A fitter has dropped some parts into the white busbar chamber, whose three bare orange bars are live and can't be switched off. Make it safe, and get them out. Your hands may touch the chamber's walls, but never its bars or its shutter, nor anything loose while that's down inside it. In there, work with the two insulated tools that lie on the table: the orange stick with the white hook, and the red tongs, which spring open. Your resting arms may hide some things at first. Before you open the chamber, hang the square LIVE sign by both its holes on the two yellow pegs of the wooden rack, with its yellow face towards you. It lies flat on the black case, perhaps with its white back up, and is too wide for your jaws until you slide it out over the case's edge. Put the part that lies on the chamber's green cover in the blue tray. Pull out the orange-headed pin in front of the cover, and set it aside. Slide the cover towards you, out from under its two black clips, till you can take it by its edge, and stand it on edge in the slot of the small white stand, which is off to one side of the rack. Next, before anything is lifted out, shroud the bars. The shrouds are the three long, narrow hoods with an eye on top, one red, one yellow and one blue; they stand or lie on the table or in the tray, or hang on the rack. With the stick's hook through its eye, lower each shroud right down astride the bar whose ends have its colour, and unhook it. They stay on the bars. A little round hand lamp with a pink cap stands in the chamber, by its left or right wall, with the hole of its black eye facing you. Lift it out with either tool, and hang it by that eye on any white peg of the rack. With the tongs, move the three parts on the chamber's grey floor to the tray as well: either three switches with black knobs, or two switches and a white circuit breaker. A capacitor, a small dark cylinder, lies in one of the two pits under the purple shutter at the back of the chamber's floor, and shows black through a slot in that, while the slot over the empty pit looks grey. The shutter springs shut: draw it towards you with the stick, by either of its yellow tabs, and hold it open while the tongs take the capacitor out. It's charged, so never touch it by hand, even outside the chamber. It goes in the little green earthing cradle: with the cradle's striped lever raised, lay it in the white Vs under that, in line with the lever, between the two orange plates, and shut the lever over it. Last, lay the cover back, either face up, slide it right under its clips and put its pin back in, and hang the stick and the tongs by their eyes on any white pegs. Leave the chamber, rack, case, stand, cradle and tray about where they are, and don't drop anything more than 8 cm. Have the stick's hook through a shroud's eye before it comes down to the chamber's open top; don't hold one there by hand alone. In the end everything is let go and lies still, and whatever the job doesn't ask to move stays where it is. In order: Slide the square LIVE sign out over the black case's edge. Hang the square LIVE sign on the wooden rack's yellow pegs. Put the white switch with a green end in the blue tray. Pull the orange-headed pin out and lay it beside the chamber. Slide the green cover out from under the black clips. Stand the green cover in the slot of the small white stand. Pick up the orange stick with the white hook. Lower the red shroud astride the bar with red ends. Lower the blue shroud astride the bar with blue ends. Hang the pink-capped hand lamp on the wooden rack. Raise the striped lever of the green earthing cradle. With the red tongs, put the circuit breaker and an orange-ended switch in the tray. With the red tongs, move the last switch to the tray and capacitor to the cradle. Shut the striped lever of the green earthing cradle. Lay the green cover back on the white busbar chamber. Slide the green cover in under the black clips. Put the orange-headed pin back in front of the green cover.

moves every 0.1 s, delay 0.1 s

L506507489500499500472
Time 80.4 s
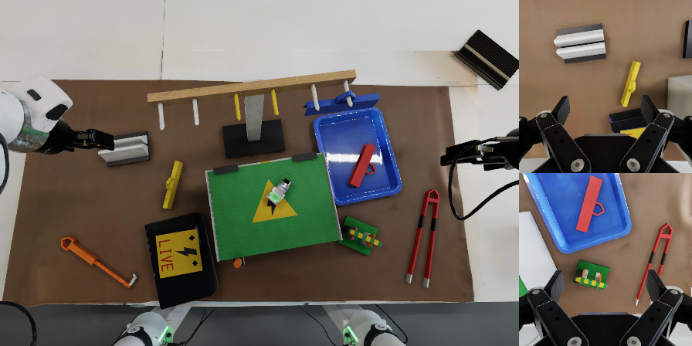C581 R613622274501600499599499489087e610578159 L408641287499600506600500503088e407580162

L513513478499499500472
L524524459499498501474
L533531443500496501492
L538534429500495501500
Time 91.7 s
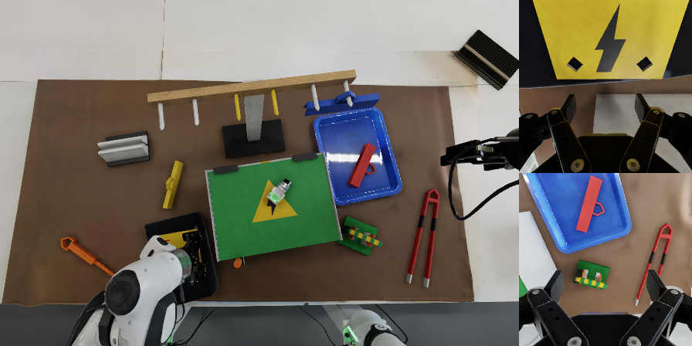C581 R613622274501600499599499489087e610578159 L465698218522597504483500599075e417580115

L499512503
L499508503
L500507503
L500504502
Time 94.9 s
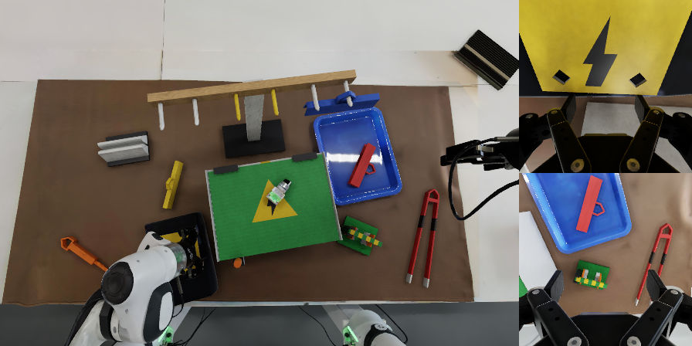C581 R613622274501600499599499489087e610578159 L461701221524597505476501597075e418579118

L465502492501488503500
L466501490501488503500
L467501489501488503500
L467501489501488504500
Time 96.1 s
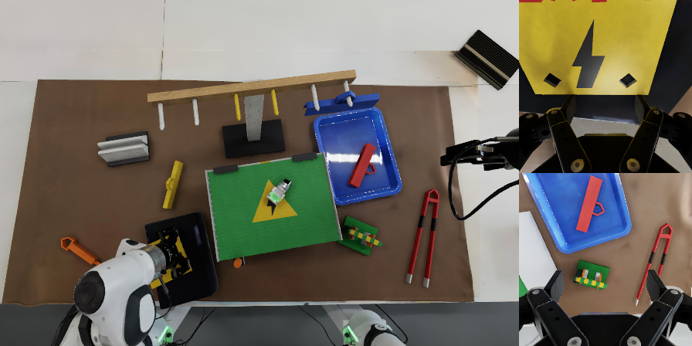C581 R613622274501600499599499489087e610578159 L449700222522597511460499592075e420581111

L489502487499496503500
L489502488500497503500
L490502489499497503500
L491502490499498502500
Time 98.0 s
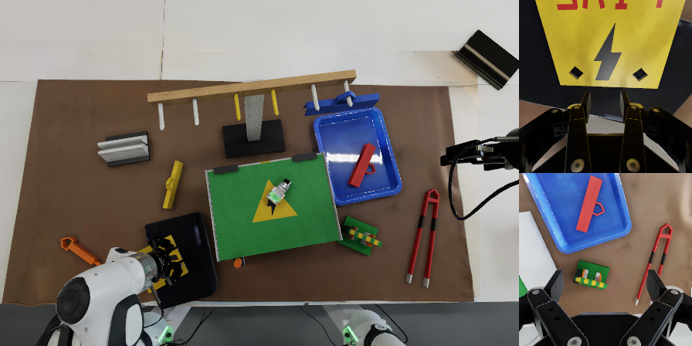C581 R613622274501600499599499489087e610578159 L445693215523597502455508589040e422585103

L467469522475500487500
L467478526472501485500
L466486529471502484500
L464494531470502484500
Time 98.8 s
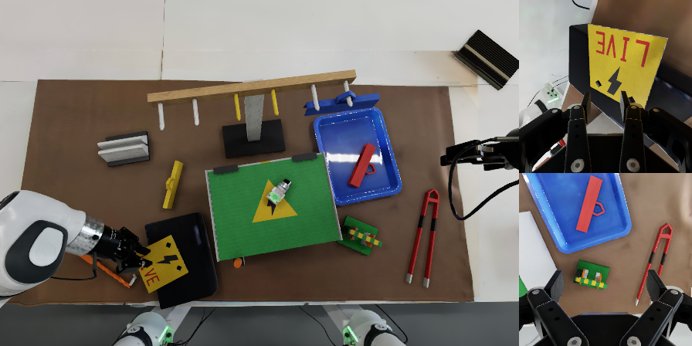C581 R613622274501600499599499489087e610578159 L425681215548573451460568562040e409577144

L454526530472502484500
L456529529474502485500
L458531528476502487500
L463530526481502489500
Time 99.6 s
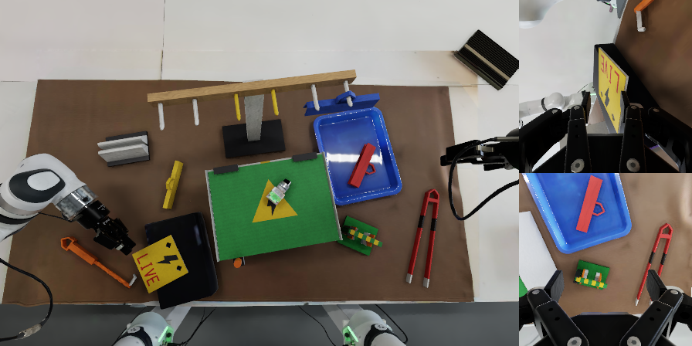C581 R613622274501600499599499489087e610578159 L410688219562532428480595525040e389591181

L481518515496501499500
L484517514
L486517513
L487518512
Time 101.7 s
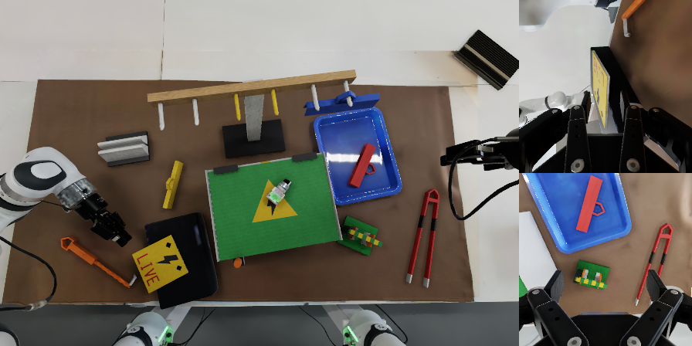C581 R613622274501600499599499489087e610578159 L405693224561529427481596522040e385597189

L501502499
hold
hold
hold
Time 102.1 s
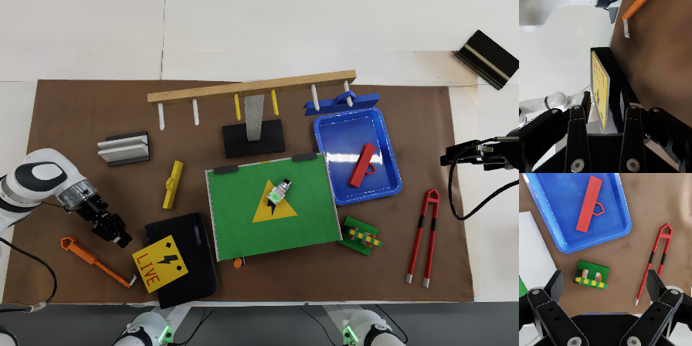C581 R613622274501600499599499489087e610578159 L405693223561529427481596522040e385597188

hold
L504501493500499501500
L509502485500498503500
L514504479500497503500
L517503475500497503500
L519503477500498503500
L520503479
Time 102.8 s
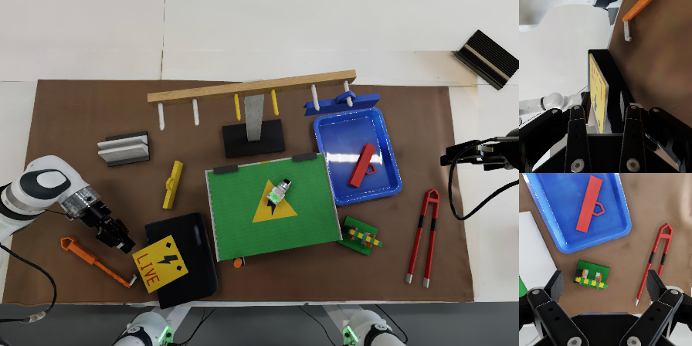C581 R613622274501600499599499489087e610578159 L407695217561531427478595522040e387594185

L519503485
L517502489
L515501493
L514501495500497499500
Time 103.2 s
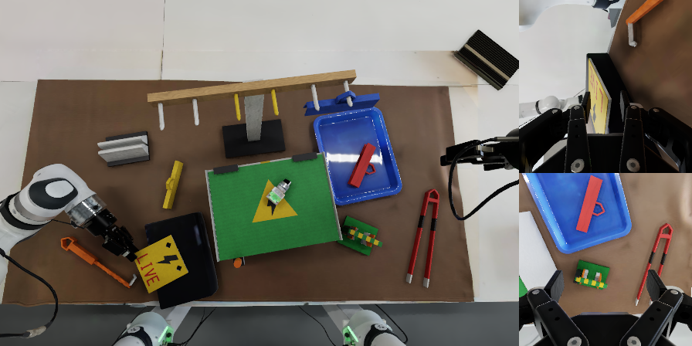C581 R613622274501600499599499489087e610578159 L411697212560532427476595522040e389591182

L512499499500497498500
L511498501500497498500
L510497504501497498460
L509497505501497498460
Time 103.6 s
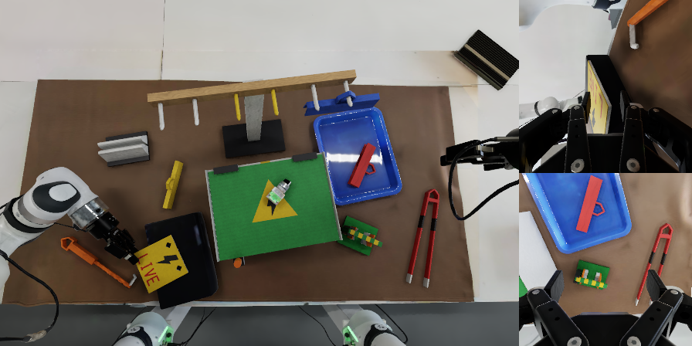C581 R613622274501600499599499489087e610578159 L411698210560532426476595521039e390591181

L509496505501497498462
L509496505501497498480
L508498505501497499488
L506500504500498499488
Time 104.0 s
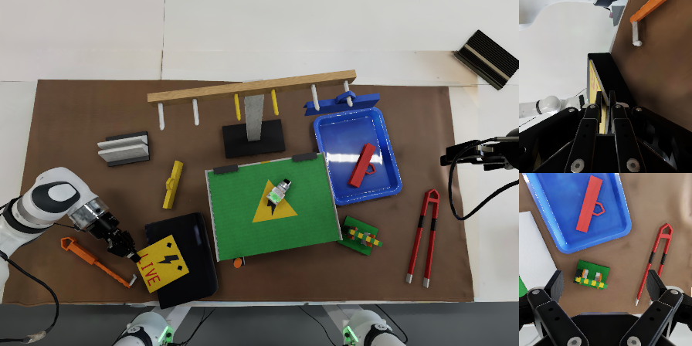C581 R613622274501600499599499489087e610578159 L413697210561531427477595522012e390590181

L503502503500498500489
L501503503
L500503502
L500503502
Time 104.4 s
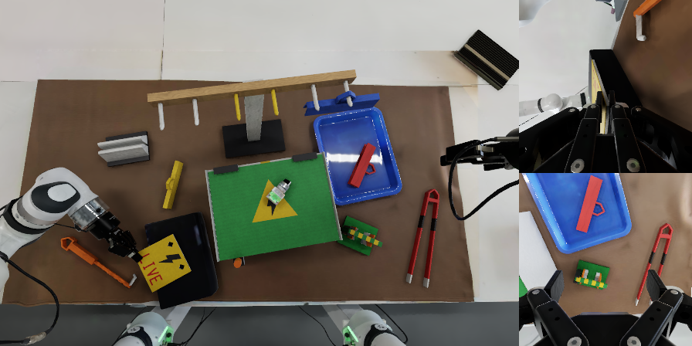C581 R613622274501600499599499489087e610578159 L414696211562531428478595522011e390590180

L499503502
L499503502
L499503502
L499503502
L499503502
L500503502
L500503502
L500503502
L500503502
L500489502
L499476502
L502455504502499499490
L504436505504498498490
L510426511511495493492
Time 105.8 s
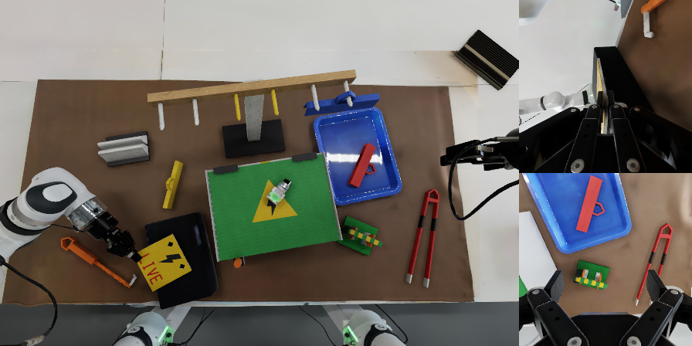C581 R613622274501600499599499489087e610578159 L415691211564531430479595522007e391588178

L515423514517492489494
L518421512521492485495
L520424509523492482495
L523429507524493481495
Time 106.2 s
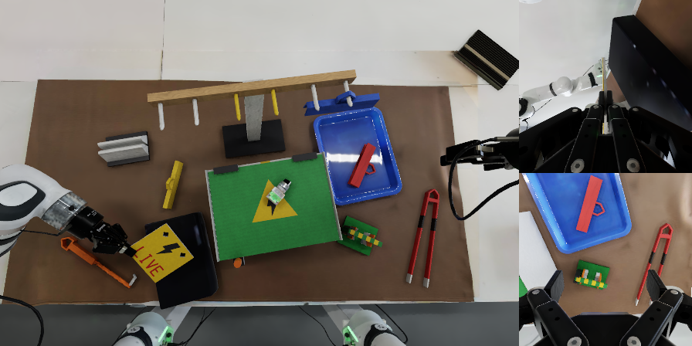C581 R613622274501600499599499489087e610578159 L420672220574536443483591537006e396582166

L526433507524493480495
L531440509524493479495
L534446512525493479495
L540455517525493480495
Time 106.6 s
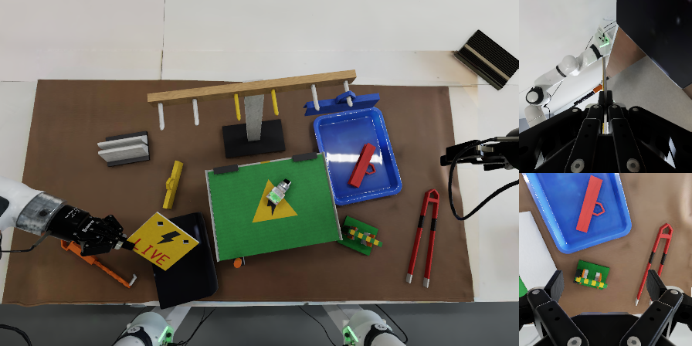C581 R613622274501600499599499489087e610578159 L430652229587533464494580560006e402578154

L544463522526492481495
L553473528526493481495
L560480532526493481495
L565487536526494482495
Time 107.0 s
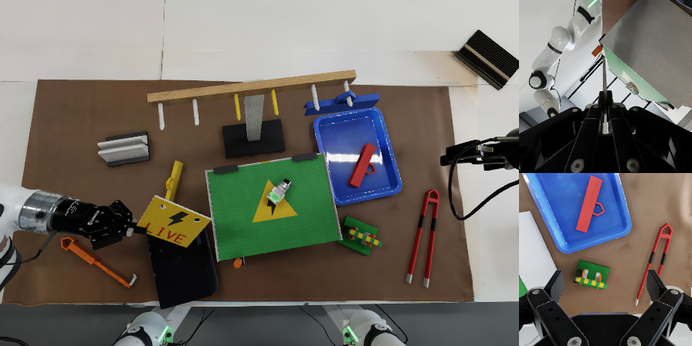C581 R613622274501600499599499489087e610578159 L442645240595525482497565576006e405577149

L568491538526494482495
L568492540527494482495
L568493543527494481495
L568494546527494481495
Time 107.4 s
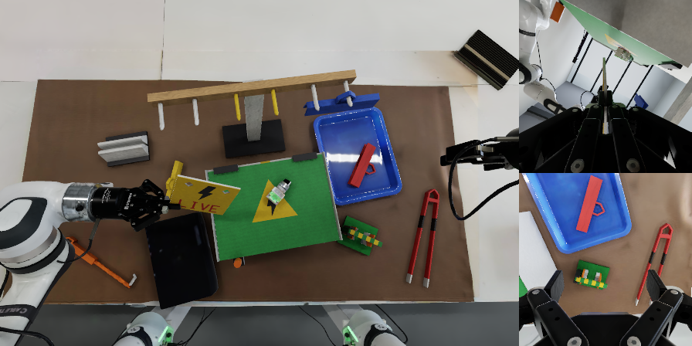C581 R613622274501600499599499489087e610578159 L465643256599510502494542591006e407577153

L568494548527495480495
L569493551528495480495
L569491554528495480495
L561490553526496482495
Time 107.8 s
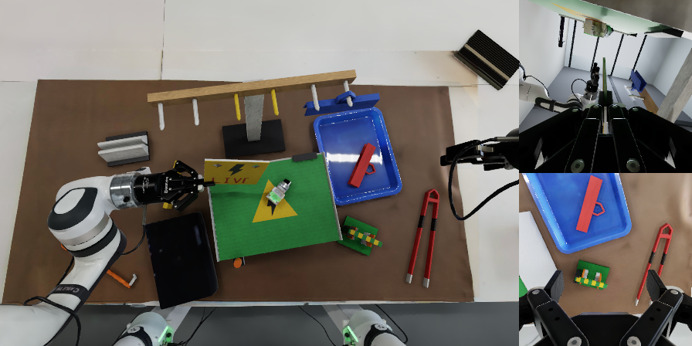C581 R613622274501600499599499489087e610578159 L482644269599494512489522597006e407580162

L553489550525496483495
L534488546519499487495
L518487543514501491495
L508486536510502494495
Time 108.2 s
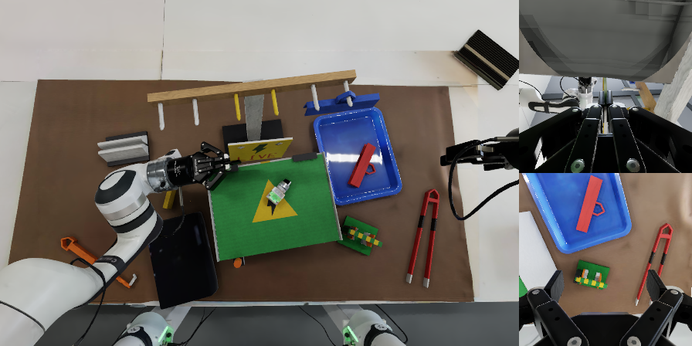C581 R613622274501600499599499489087e610578159 L495645283597480517484507598006e406586177

L504485530508502495495
L504486520508503496495
L505487514507504497495
L506488507507505498495
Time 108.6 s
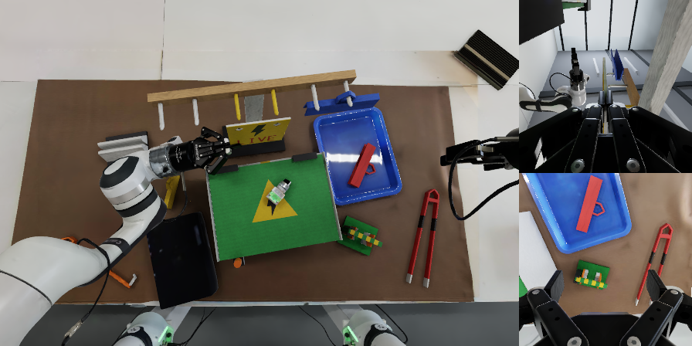C581 R613622274501600499599499489087e610578159 L494644293595477519482505598006e405591184

L507489503506505498495
L507490499506505498495
L507491497506505499495
L507491497506505499495
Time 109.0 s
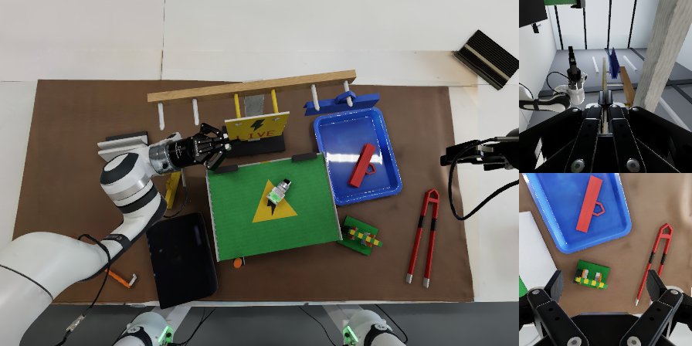C581 R613622274501600499599499489087e610578159 L494643294595476519482504598006e405592186

L507490497506505499495
L507492496505505499495
L504495496504504499495
L501499497503503499495
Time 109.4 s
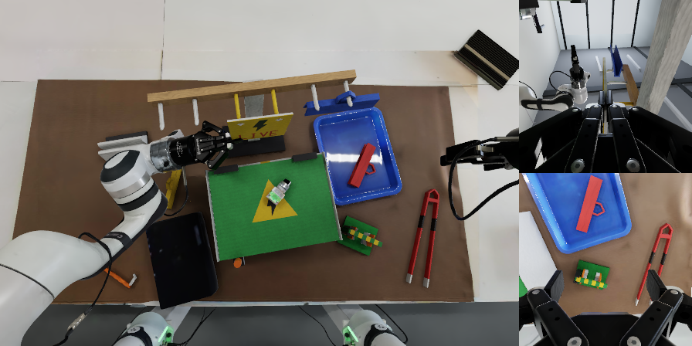C581 R613622274501600499599499489087e610578159 L496641294596475516484502599006e405592186

L499501498
hold
hold
hold
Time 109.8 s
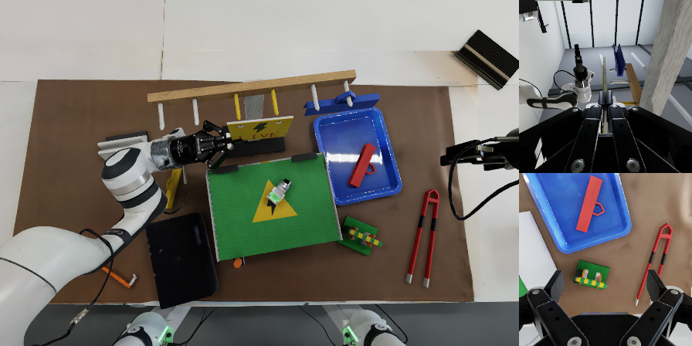C581 R613622274501600499599499489087e610578159 L496641294596474513486499599006e405593188

L500498499
L500498499
hold
hold
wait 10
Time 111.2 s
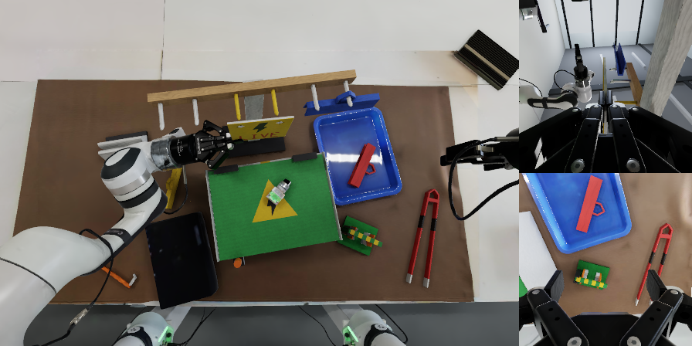C581 R613622274501600499599499489087e610578159 L496641293596474513486499599006e405593188

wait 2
L499503501498499500495
L498505502
L498505504497498500495
L497505505497498499495
L498503505497498499495
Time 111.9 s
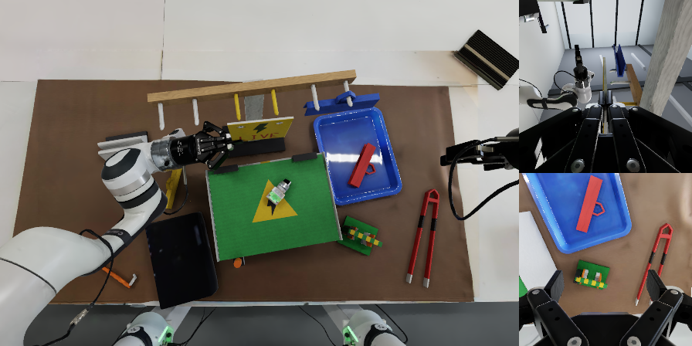C581 R613622274501600499599499489087e610578159 L496642293596474513486500599006e405593188

L498502505498498499495
L499501505498498499495
L499500505498498499495
L499500505
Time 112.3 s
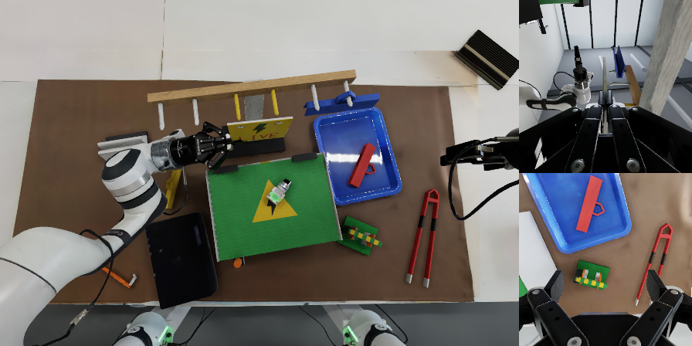C581 R613622274501600499599499489087e610578159 L496642293596475514486500599006e405593188

L499499504
L499499504
L499498504
L500498503
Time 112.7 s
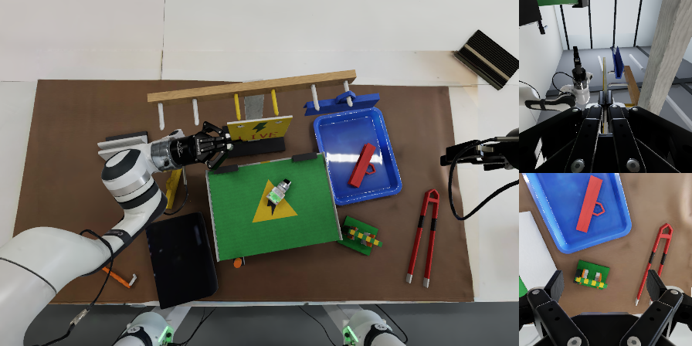C581 R613622274501600499599499489087e610578159 L495643294596475515485501599006e405593188

L500499502
hold
hold
L499500502
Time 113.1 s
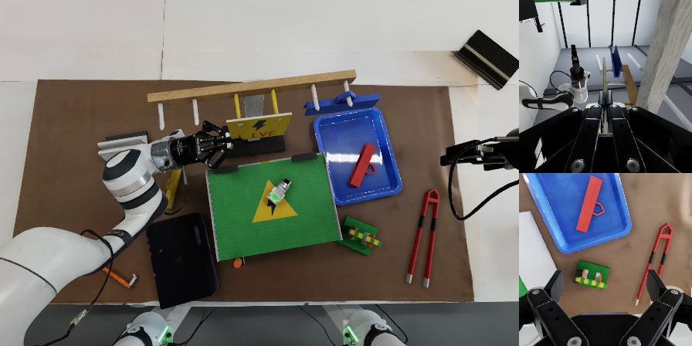C581 R613622274501600499599499489087e610578159 L495642295595474516484502599006e405593188

L499500503
L500500504
L500500505
L500500506
L500500507
L500500508
L501500509
L501500510
L501501511
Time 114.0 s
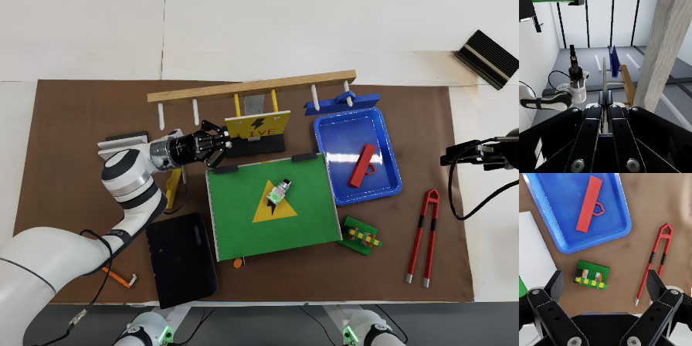C581 R613622274501600499599499489087e610578159 L495642295595475517483503599006e405593188

L501501512
L500502514
L500503516
L500504518
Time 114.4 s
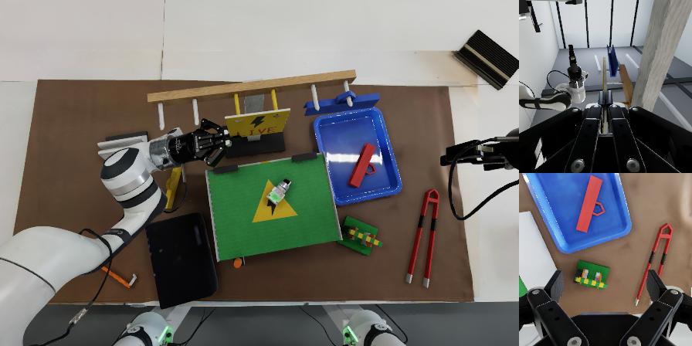C581 R613622274501600499599499489087e610578159 L495642296595475517483503599006e405593188

L500504518
L500504518
L499503519
L500502516
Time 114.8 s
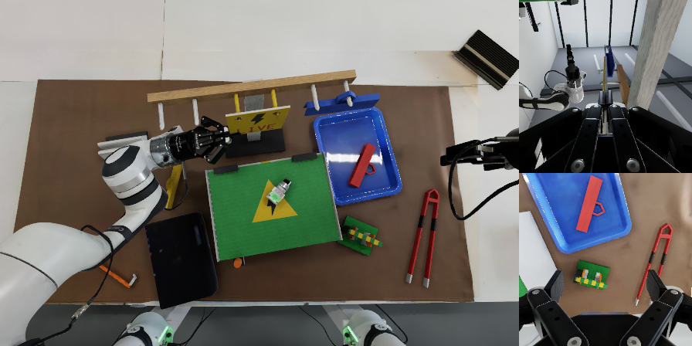C581 R613622274501600499599499489087e610578159 L494643298595474518483503598006e405594189

L500502514
L500502512
L500502511
L500500500500500500495
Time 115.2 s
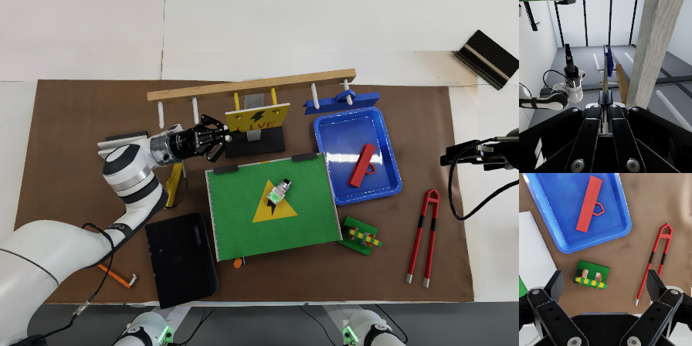C581 R613622274501600499599499489087e610578159 L494643299595474518483503598006e404595190

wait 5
L500499498
L501499495
L501499492
L502499489501501500495
L502498487
L503498485
L503497483
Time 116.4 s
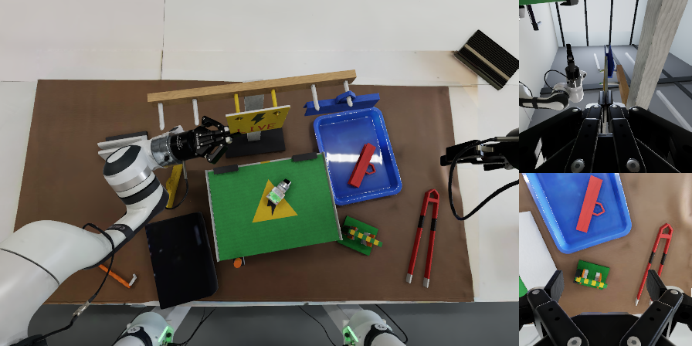C581 R613622274501600499599499489087e610578159 L495643298595473517483503599006e404595190

L503496482
L502495484
L501496486
L500496488
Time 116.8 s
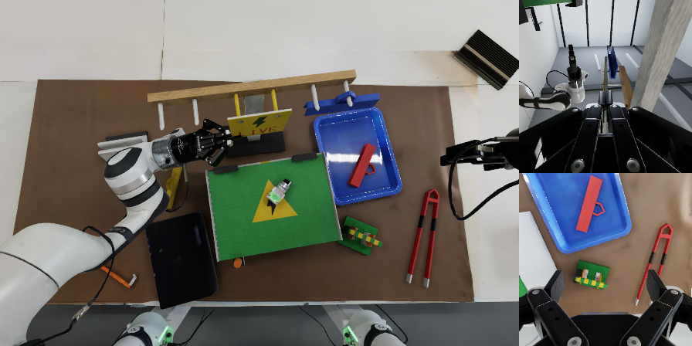C581 R613622274501600499599499489087e610578159 L495643296595474517484504599006e405594189

L500496490
L500496491
L500496491
L500496492
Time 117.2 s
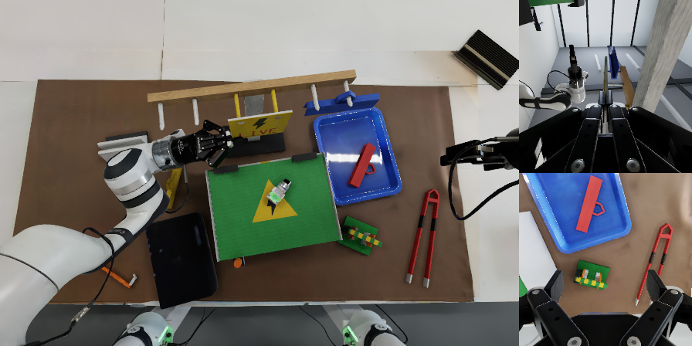C581 R613622274501600499599499489087e610578159 L496643295595474517484504599006e405594188

L499497494
L499498496
hold
hold
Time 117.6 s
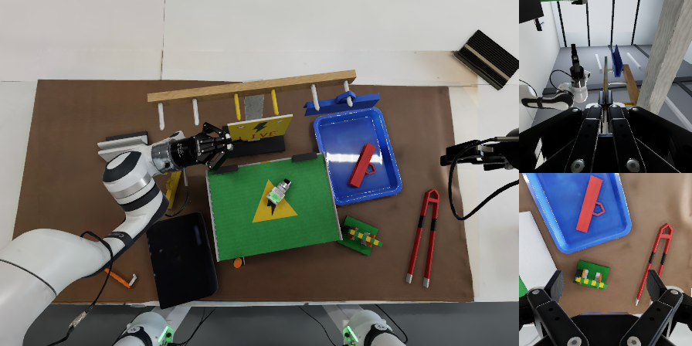C581 R613622274501600499599499489087e610578159 L496642293595474516484502599006e405592187

hold
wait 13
L500501503499502499495
L500501505498503499495
L500501506498503498495
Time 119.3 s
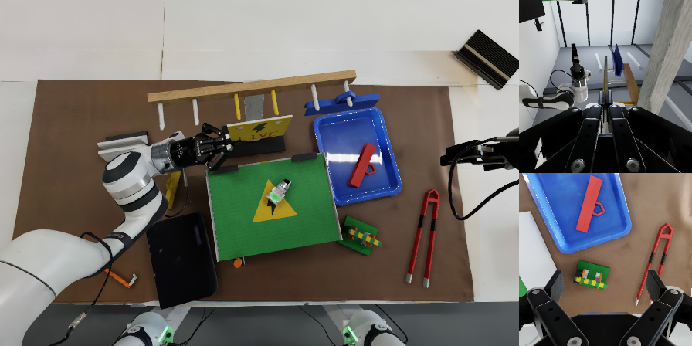C581 R613622274501600499599499489087e610578159 L495642293595473516484502599006e405593187

L500501506497503498495
L501501505497503499495
L501501503497503500495
L501500502497503500495
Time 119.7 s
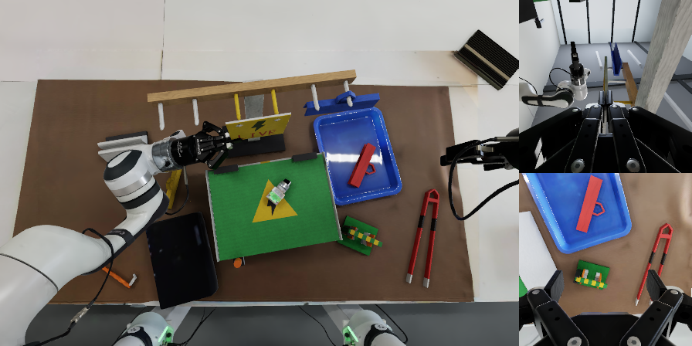C581 R613622274501600499599499489087e610578159 L495642295594471516484503599006e405594189

L501500501497503500495
L501500500497503500495
L501501501498503501495
L501502502
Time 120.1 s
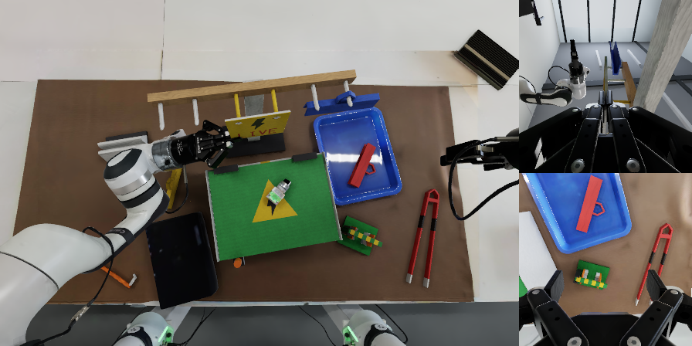C581 R613622274501600499599499489087e610578159 L495642295594471516485505599006e404594189

L501503502
L500503503
L500504503
L500503503
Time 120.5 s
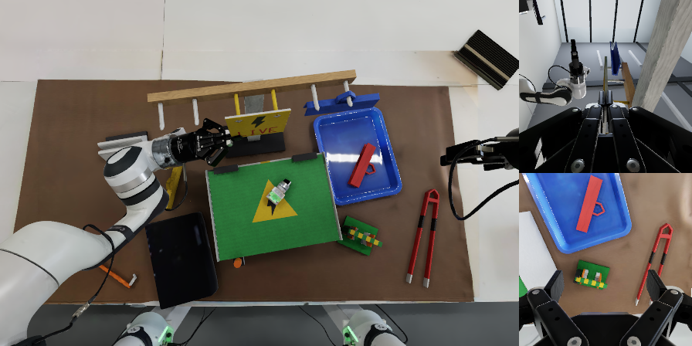C581 R613622274501600499599499489087e610578159 L495642296595471515486505599006e404595190

L500503504
L500503504
L499503505
L499503506
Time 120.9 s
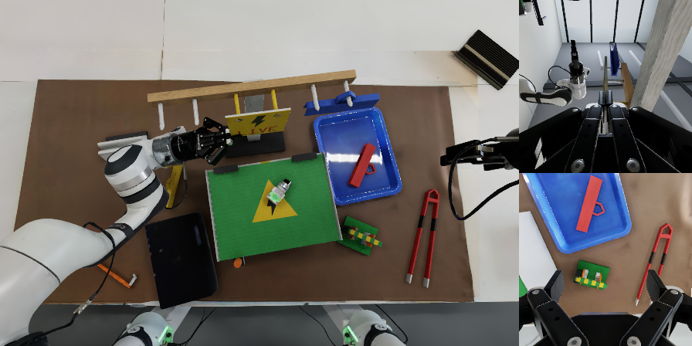C581 R613622274501600499599499489087e610578159 L495642297595471514487505599006e404596191

L499503507
L499503509
L499503510
L498503512
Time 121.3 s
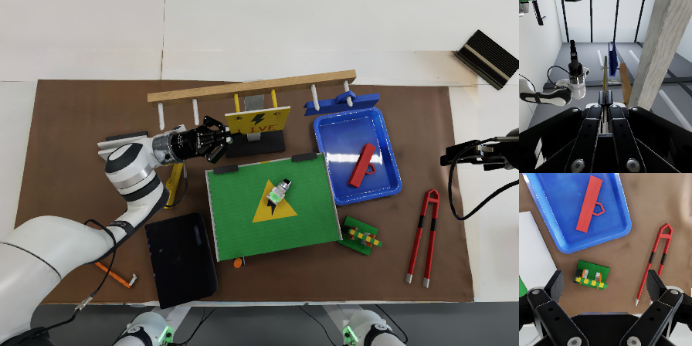C581 R613622274501600499599499489087e610578159 L495643298595471514487505599006e404597192

L499503511
L498503512
L500500500500500500495
hold
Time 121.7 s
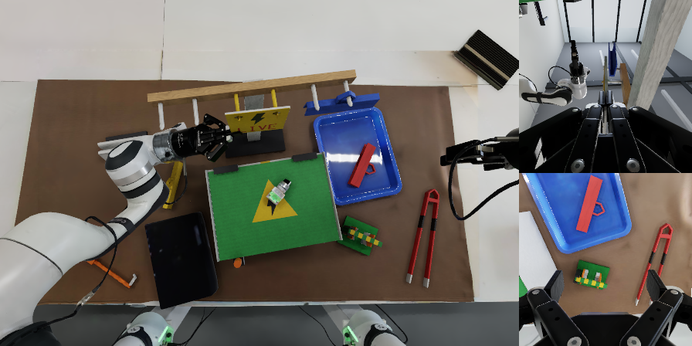C581 R613622274501600499599499489087e610578159 L495643299595470512489504599006e404598193

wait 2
L500500497
L500500494
L501500491
L501500488499499501495
L501500486
L501499485499498501495
L500498484499497502495
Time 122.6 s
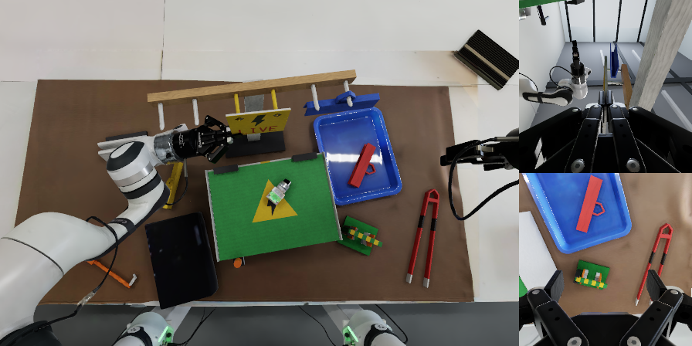C581 R613622274501600499599499489087e610578159 L496644298595470512489505599006e404598193

L499497484500497502495
L499497486500497502495
L499497489500497501495
L498497492500496501495
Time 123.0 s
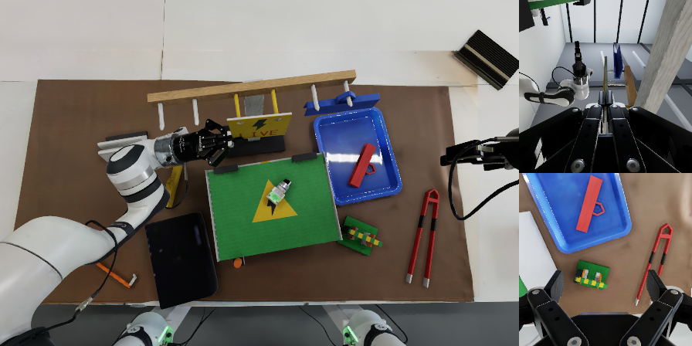C581 R613622274501600499599499489087e610578159 L496644295595471511490506599006e404597192

L498497494500496501495
L498497495501496501495
L498497495501496501495
L498498495501497501495
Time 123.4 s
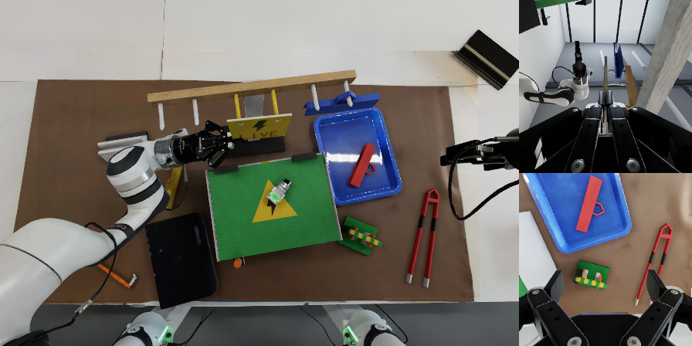C581 R613622274501600499599499489087e610578159 L496643294595471513489506599006e404595191

L498499496501497501495
L499500498
hold
hold
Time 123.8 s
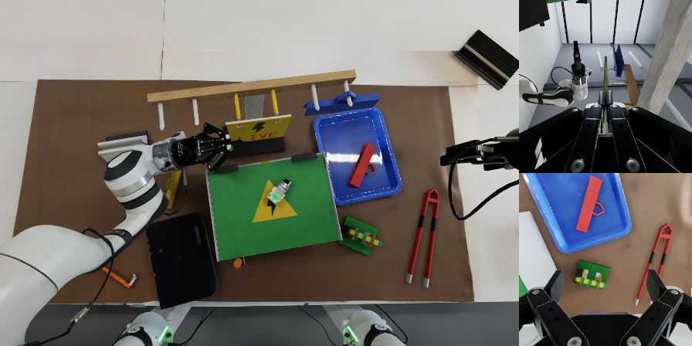C581 R613622274501600499599499489087e610578159 L495643293595472515486505599006e404594188

L501501502
L501500503
L501500503
L500500502
L500500502
L500501502
L501501502
L501501502
L501501502
L501501502
L500500502
L500500502
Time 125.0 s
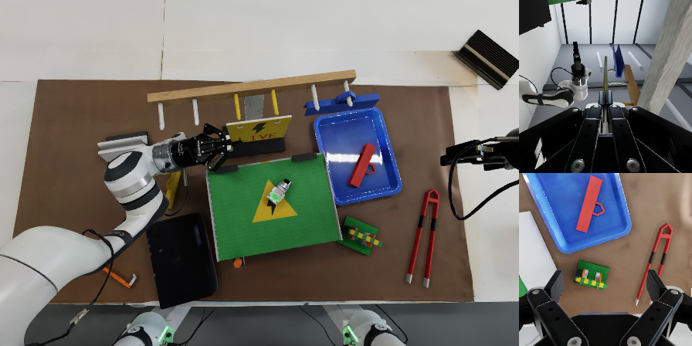C581 R613622274501600499599499489087e610578159 L496643293595472515486505599006e404593188

hold
hold
hold
hold
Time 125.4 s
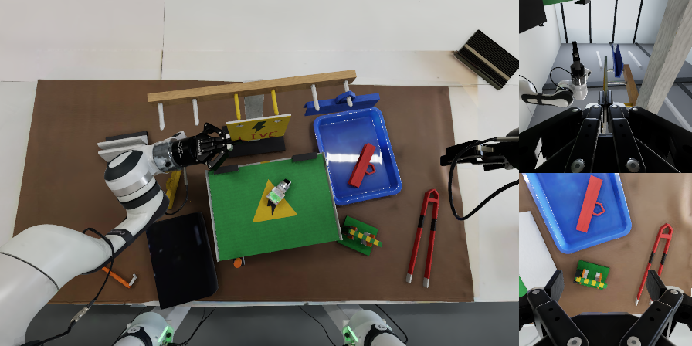C581 R613622274501600499599499489087e610578159 L496643294595472515486505599006e404594189

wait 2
L500502501
L500504503
L500504503
L500503503
L500502502
hold
